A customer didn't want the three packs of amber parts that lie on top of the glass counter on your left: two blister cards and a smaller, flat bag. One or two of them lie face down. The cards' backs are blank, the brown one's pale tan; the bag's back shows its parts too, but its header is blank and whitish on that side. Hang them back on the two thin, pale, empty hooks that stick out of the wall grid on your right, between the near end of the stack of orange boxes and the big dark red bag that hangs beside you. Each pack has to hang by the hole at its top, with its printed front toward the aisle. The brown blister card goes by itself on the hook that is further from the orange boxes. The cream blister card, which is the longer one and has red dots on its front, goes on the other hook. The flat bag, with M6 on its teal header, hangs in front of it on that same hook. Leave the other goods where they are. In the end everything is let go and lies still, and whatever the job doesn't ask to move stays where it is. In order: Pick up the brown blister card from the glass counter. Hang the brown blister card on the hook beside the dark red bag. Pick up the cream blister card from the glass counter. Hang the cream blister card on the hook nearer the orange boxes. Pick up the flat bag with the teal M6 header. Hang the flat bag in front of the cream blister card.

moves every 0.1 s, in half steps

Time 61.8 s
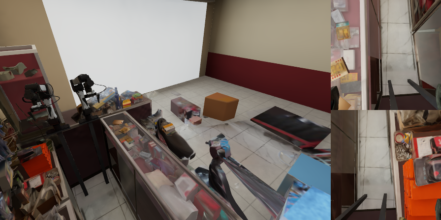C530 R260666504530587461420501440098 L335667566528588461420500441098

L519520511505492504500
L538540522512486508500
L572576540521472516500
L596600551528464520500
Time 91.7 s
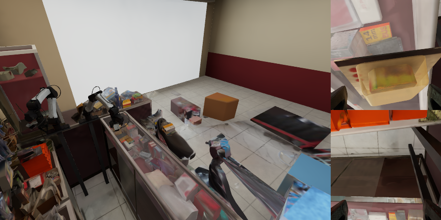C530 R237712527516599500447509585074 L373747587494593537408509461080

R668464513567548454500 L525584593521522527484
R670460519569546459500 L521586583520520524484
R643464520562540467500 L512586556516516518484
R500500500500500500500 L500500500500500500484
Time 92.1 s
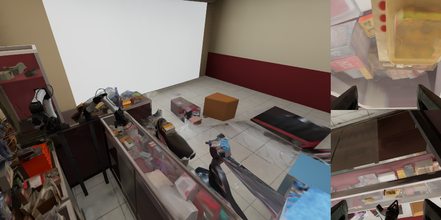C530 R261706528536591523460493592074 L376756597487589543406503467057

R500500500500500500500 L500500500500500500484
R492504503498496504500 L504496502499498497484
R506508507507500503500 L505504503501500498484
R502508505505500503500 L502506501500500500484
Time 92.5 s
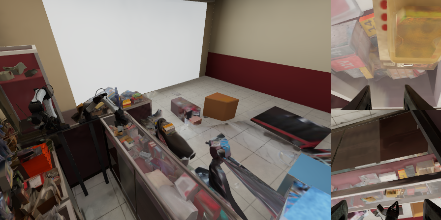C530 R260706527535591521459495591074 L376756597488589543406503467031

R502506505 L503506499500500500484
R502506505 L501506498500500500484
R502506505 L500506500500500500486
R500506504 L500506500500500500489
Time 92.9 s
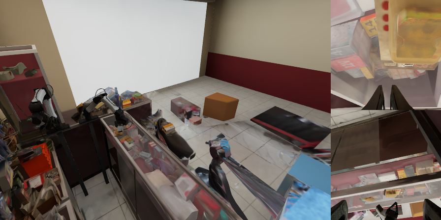C530 R260706527535591521459494591074 L377755597488590543406504467007

R498506504 L499506502500500500492
R498504504 L497506501
R498504504 L497506501
R498504504 L495506502
R498504504 L492508490500500504540
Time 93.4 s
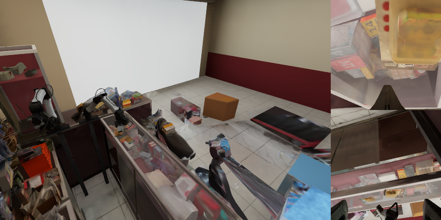C530 R260706527535591522460494591074 L377755597488590543406504467009

R498504504 L488512479499500506540
R498504504 L488514468499498506540
R498504504 L485518460500498509540
R498504504 L482522459500498509536
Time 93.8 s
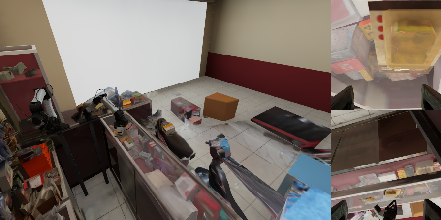C530 R260706527535591522460494591074 L376756593488590542406502467075

R498504504 L481524460500496509516
R498504504 L481524465500496509500
L485524466500496509500
L486530478500496509500
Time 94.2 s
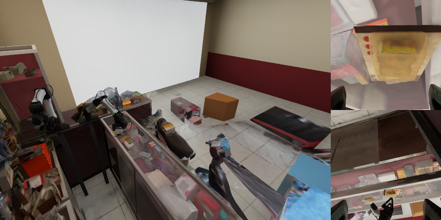C530 R260707528534591522460493591074 L375758588485590542406500466084

L489534486501498507500
L490536493502498505500
L494538495
L495540496
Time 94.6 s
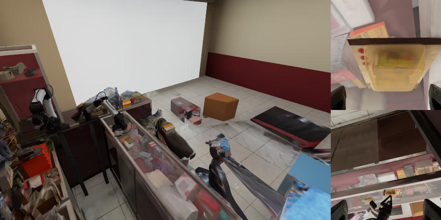C530 R260707528534591522460493591074 L374761587483589541406499466084

L493540497
L490540498
L490542498502500505500
L487534499504500506500
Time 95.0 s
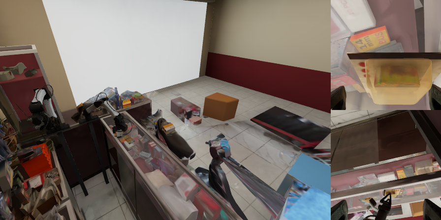C530 R260707528534591522460493591074 L375765587484590541406499466084

L487526499504500506500
L490518498
L492516498
L492516498
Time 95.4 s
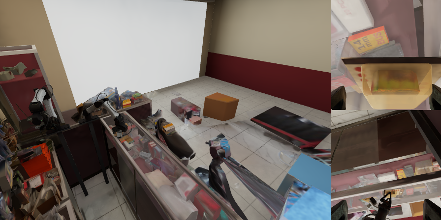C530 R260707528534591522460493591074 L374766587483589542406498466084

L492516498
L495512497
L498506499
hold
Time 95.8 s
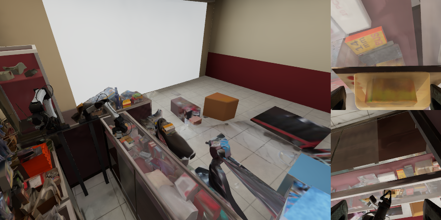C530 R260707528534591522460493591074 L373768587482589543406497466084

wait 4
L496494498
L492488498
L492488498
L492490498
L494490499500500500491
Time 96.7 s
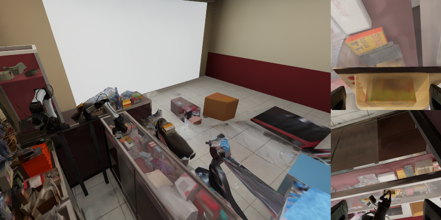C530 R260707528534591522460493591074 L373768586482589543406498465082

L493490501500500500491
L493490501500500500482
L493490501499500502482
L495490502499500502482
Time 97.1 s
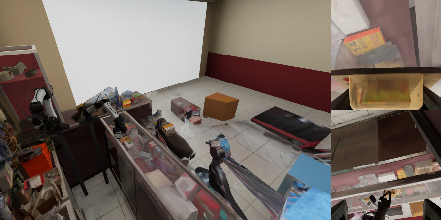C530 R260707528534591522460493591074 L373768586481589542406497465061

L498490504500500500482
L499490502500500500482
L499490502500500500491
L501492503499500497491
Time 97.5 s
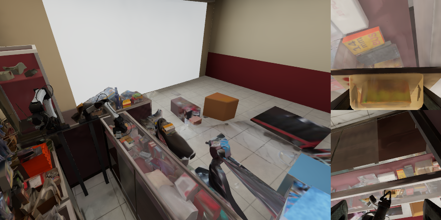C530 R260707528534591522460493591074 L372768586480588542406496465060

L502492501499500497491
L505492498
L510496498
L508498497
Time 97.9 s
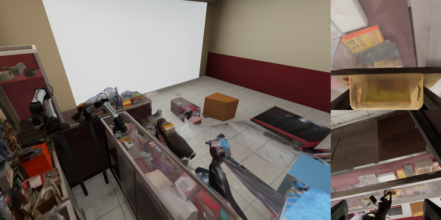C530 R260707528534591522460493591074 L372767586481588542406496465060

L507498499
L507498499
L507498499
L505500498
L505500498
L503498497
L503498499
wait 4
L503482499
L503464499
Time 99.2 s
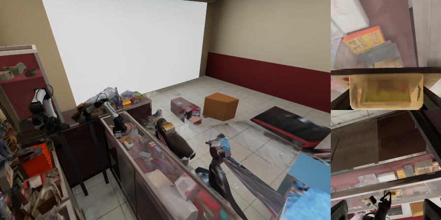C530 R260707528534591522460493591074 L372766586481589542406497465060

L496434489499496497490
L489414480498492495490
L467412443496474485490
L444420406493458477490
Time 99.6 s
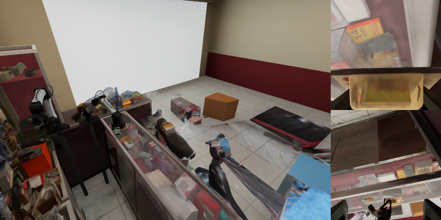C530 R260707528534591522460493591074 L370752582484590541408502460060

L412432380491440476490
L390442375490428478490
L371452388492418483490
L360458398493412486490
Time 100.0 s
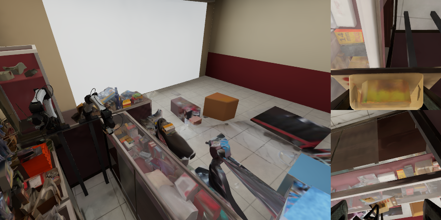C530 R260707528534591522460493591074 L356739560490595530424512437060

L349460411495408491490
L344460417496406494490
L336464431501404498490
L330468444504404502490
